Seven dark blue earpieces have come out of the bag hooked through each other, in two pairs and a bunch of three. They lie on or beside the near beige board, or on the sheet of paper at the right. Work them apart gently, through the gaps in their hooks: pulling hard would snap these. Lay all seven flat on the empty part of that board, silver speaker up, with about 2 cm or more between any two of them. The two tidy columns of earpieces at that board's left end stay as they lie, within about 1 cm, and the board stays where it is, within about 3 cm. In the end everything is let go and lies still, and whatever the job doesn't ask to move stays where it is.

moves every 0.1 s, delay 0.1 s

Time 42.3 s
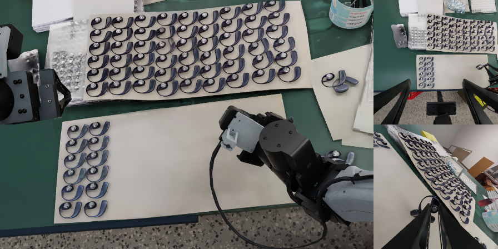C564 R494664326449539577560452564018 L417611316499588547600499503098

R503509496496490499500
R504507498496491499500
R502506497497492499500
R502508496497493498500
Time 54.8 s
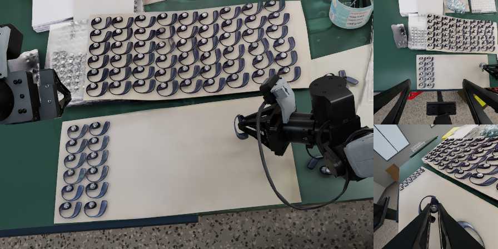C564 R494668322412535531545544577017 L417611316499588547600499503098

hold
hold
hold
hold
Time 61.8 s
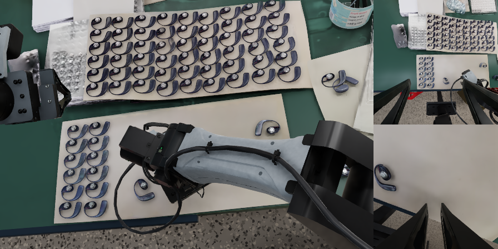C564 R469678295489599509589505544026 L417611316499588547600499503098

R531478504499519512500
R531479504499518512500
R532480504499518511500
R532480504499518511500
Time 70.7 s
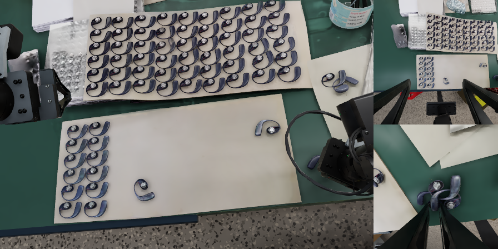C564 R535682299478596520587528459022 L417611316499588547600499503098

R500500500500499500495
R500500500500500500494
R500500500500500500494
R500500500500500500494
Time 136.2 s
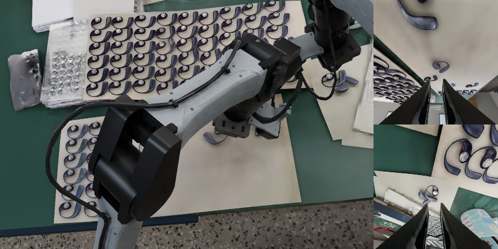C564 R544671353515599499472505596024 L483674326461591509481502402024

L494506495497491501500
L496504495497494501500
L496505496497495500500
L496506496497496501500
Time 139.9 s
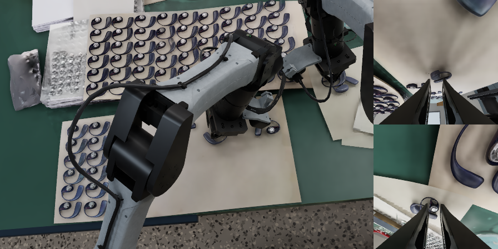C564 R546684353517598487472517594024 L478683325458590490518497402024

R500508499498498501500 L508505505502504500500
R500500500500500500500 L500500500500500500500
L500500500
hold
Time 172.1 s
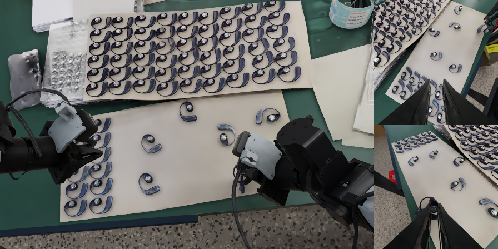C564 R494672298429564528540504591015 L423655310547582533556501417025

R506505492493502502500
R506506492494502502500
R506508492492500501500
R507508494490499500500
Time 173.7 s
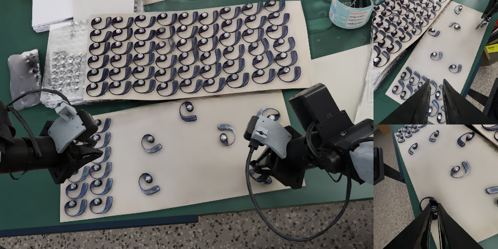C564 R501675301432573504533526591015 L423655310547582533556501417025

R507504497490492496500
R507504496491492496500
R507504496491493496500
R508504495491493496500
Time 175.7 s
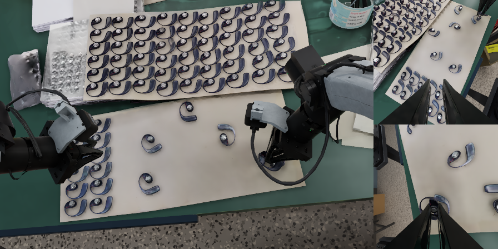C564 R507678305445580476519540590015 L423655310547582533556501417025

hold
hold
hold
hold
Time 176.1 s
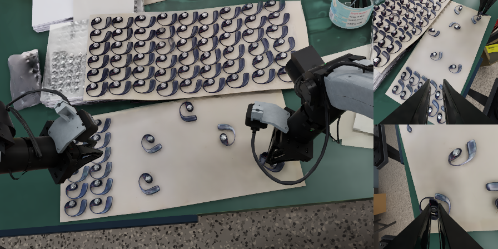C564 R507678305446580475520541589015 L423655310547582533556501417025

R500492501
R500484501501500499500
R487478499504500493500
R474475497507500487500
R462481494509500485500
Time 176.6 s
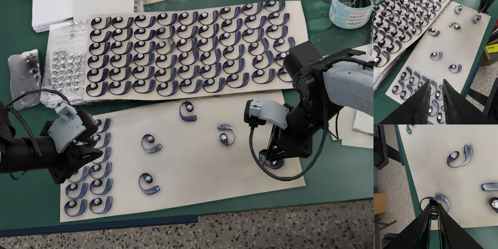C564 R506675306449583476520539590015 L423655310547582533556501417025

R458490495509503484500
R468500498507506485500
R468506502508507485500
R466511504508508485500
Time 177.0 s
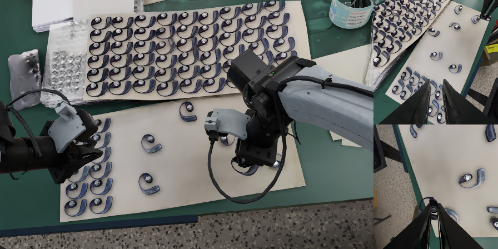C564 R493671302463591480520529594015 L423655310547582533556501417025

R466511504508507487500
R471513504509506488500
R478513506509506489500
R482514506508506490500
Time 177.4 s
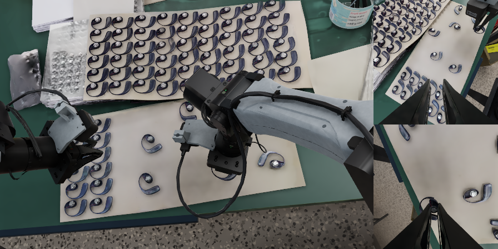C564 R482676301478597487525519595015 L423655310547582533556501417025

R485512505507505492500
R489509505506504494500
R492507504505503496500
R494507504505503497500
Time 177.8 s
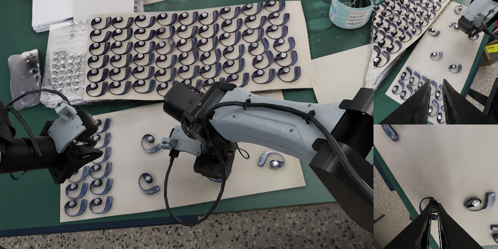C564 R479679302485599491528513595015 L423655310547582533556501417025

R495508502504503498500
R495509502504502498500
R494510502504502499500
R494509502503502499500
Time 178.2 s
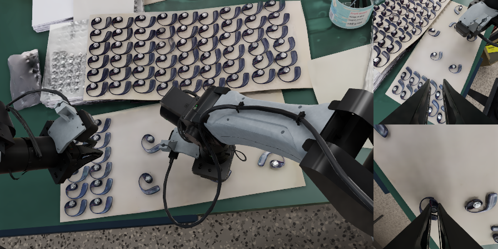C564 R479682302489599493529510595015 L423655310547582533556501417025

R494506502503502500500
R494504501503501500500
R494502501503501501500
R494501501502501501500
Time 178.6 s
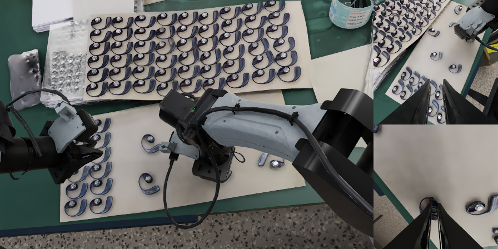C564 R479683303491599494530509595015 L423655310547582533556501417025

R494501501
R494502501
R494501501
R496500501
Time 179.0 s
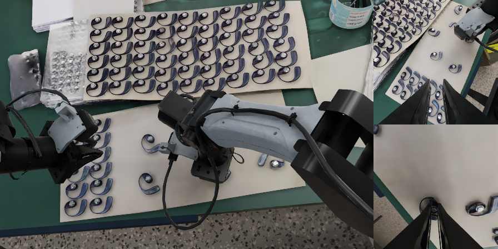C564 R478684302490599495530508595015 L423655310547582533556501417025

R498500502
hold
hold
hold
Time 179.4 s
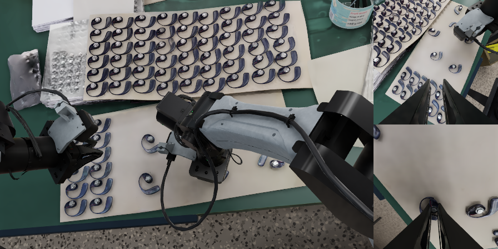C564 R478684303490599496531507595015 L423655310547582533556501417025

hold
R500500500500500500514
R500500500500500500510
R500500500500500500506
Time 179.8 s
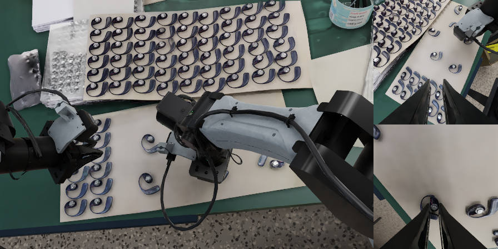C564 R478684303490599496531507595026 L423655310547582533556501417025

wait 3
R500493500
R500487500
R501479500
R503473499
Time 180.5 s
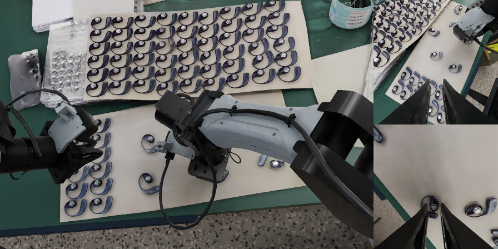C564 R477682303489599496531507595026 L423655310547582533556501417025

R517463500501500498500
R531452502501500496500
R546447505502500495500
R554447509503499495500
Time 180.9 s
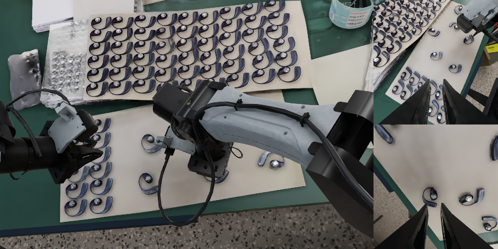C564 R480675304492600496532506595026 L423655310547582533556501417025

R560453508502498494500
R562459504501497493500
R552467500500496492500
R542472498500495492500
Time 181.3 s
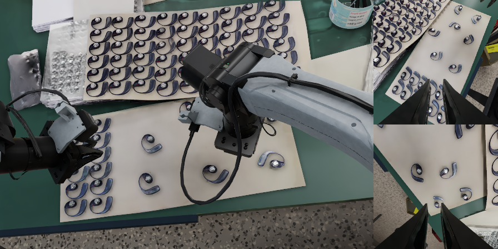C564 R496661309496600500535502594026 L423655310547582533556501417025

R527481496500495494500
R516487494500495497500
R510489494500496499500
R508490495501497500500
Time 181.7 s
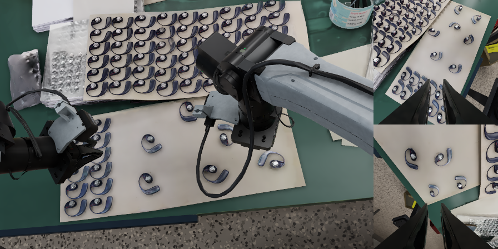C564 R503658309501600499533501594026 L423655310547582533556501417025

R507490495
R506490496
R505492496
R505497497
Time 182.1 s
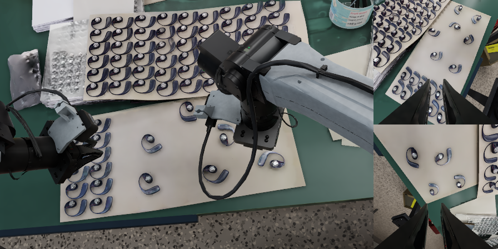C564 R504656309501600500531499595026 L423655310547582533556501417025

R503501498
R502502499
R501502499
R500502499
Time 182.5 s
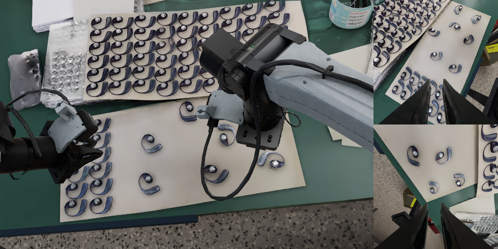C564 R505655308501600500530500595026 L423655310547582533556501417025

R500502499
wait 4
R489506502500503500500
R479512504500507500500
R467519507500508500500
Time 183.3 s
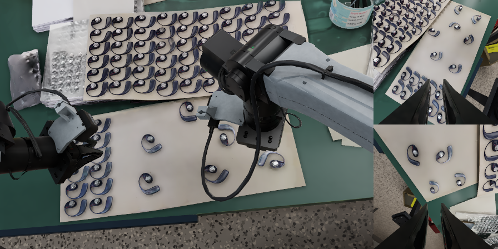C564 R505655308501600500531500595026 L423655310547582533556501417025

R457524509500509501500
R452524512501509502500
R462516511502508502500
R461516511502508503500
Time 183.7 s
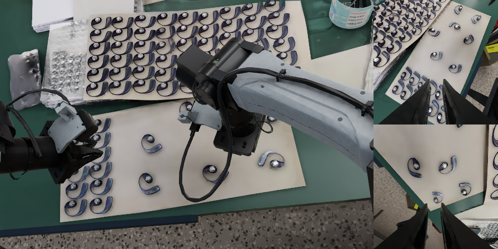C564 R493663309503600498537501593026 L423655310547582533556501417025

R460517510502508502500
R454522511502509502500
R462520508501507502500
R466522507501507501500
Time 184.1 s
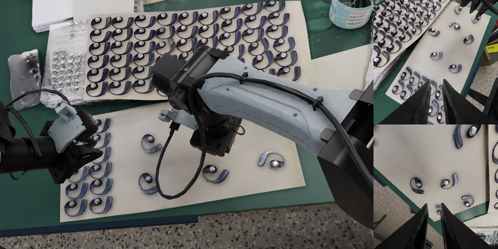C564 R483669311503600499543500590026 L423655310547582533556501417025

R469521508501507502500
R468522508501507502500
R471523506501506501500
R474520505501505501500
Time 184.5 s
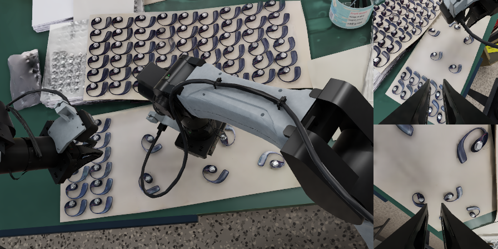C564 R477674313503600499547500588026 L423655310547582533556501417025

R479514504501504502500
R484513504501504502500
R488513503501503501500
R488515503
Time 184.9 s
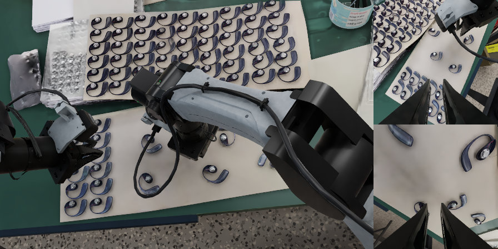C564 R473677313502600499550499587026 L423655310547582533556501417025

R489517502
R489517502500502501500
R490517502
R491516501
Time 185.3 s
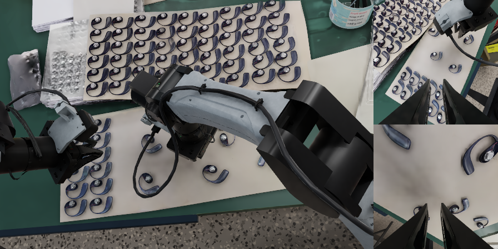C564 R472679314502600499551499586026 L423655310547582533556501417025

R493515500
R494514499
R495513498
R496513498
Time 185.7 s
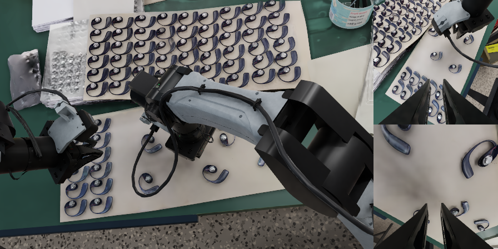C564 R471680315501600500551499586026 L423655310547582533556501417025

R496513497
R496513497
R496511497
R497506498
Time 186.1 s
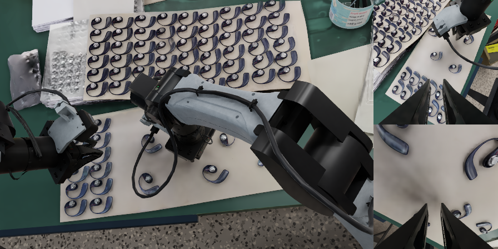C564 R471682314502600500552499586026 L423655310547582533556501417025

R498501500
hold
hold
hold
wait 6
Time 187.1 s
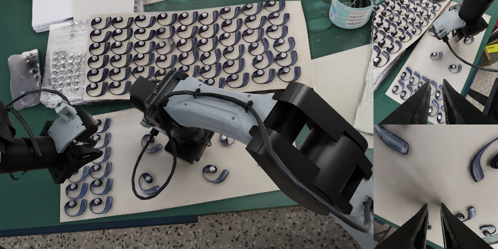C564 R470683314502600499552500585026 L423655310547582533556501417025

hold
R500501501
R500504501
R500506501
R500507501
R501509500
R502511499
R503512498
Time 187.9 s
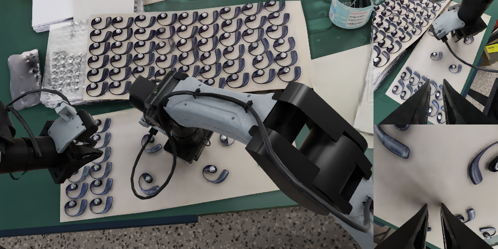C564 R469684315500600500552500585026 L423655310547582533556501417025

R504513498
R505511497
R500500500500500500500
hold
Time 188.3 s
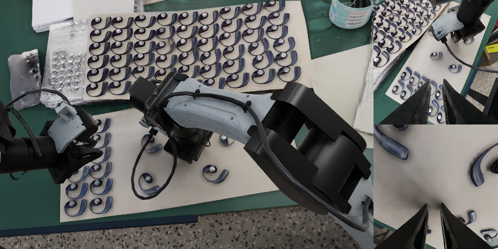C564 R469685315500600500552500585026 L423655310547582533556501417025

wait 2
R500502500
R500504500
R499506498
R498507497
R497508494500502500500
R496509490
R496510490
R496511487499502499500
R495511485
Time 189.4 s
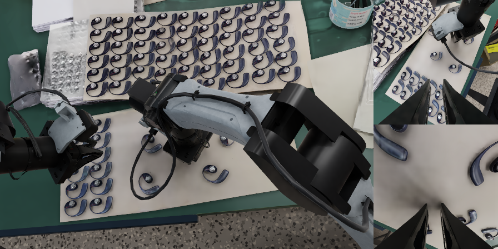C564 R469685315501600501554499584026 L423655310547582533556501417025

R495510484499502500500
R494510481
R494511480497502500500
R495511481497501500500
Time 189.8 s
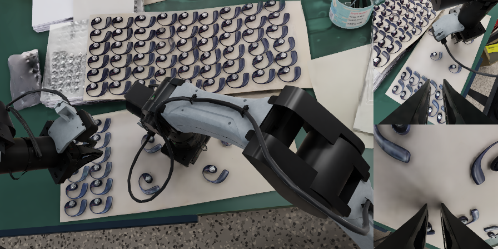C564 R468685314501600503556497583026 L423655310547582533556501417025

R497511483497500500500
R499509486497500500500
R501509487497500499500
R501509487496499499500
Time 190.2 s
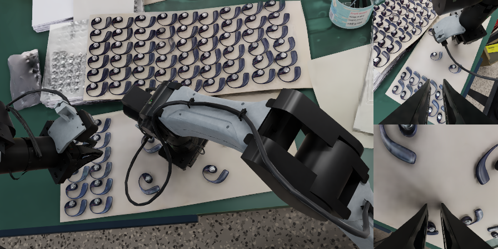C564 R467685312500600503557497582026 L423655310547582533556501417025

R500500500500500500500
R500500500
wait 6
R500505500
R500510499
R499513496
R497516492
R495516489500501499500
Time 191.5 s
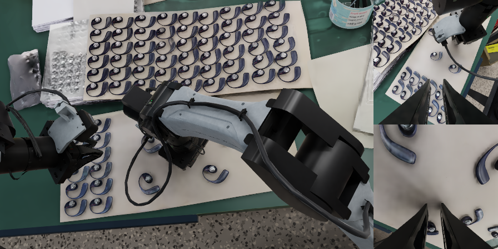C564 R467685312500600503557497582026 L423655310547582533556501417025

R494516486
R493516484499502499500
R493516484
R493516482497501500500
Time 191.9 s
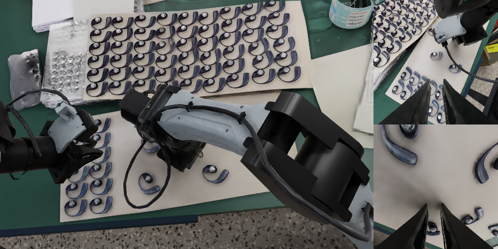C564 R465684312501600506559495581026 L423655310547582533556501417025

R494516481496500500500
R494516479496500500500
R495516480496500499500
R497516481495499499500
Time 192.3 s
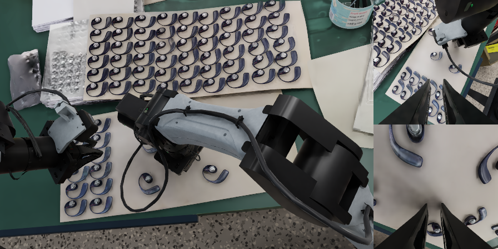C564 R464684311500600507560494580026 L423655310547582533556501417025

R499516482495499498500
R501516484495499498500
R501516485495499498500
R501516485495499498500
R501516485495499498500
R501516485495499498500
R501516485495499498500
R501507496495499498500
R501498508495499498500
R501489508495498498500
